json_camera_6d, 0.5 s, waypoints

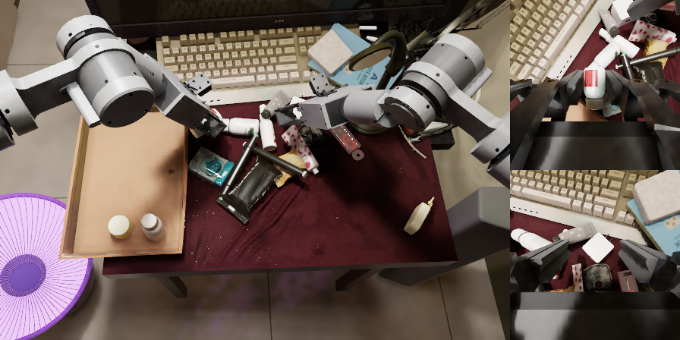R 90 -125 818, -25 -16 95, 92 -35 18, 69. L -80 -94 776, 28 12 95, 66 70 -28, 31. Camera 756, 4 -40 -92
{"right": {"position": [0.090, -0.125, 0.818], "rotation": [-0.309, -0.921, -0.236, 0.917, -0.354, 0.183], "gripper": 0.069}, "left": {"position": [-0.080, -0.094, 0.776], "rotation": [0.699, -0.705, -0.120, 0.658, 0.700, -0.277], "gripper": 0.031}}

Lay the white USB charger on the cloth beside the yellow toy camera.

{"right": {"position": [0.091, -0.127, 0.816], "rotation": [-0.306, -0.923, -0.235, 0.918, -0.351, 0.184], "gripper": 0.070}, "left": {"position": [-0.081, -0.099, 0.765], "rotation": [0.697, -0.706, -0.122, 0.660, 0.699, -0.276], "gripper": 0.026}}
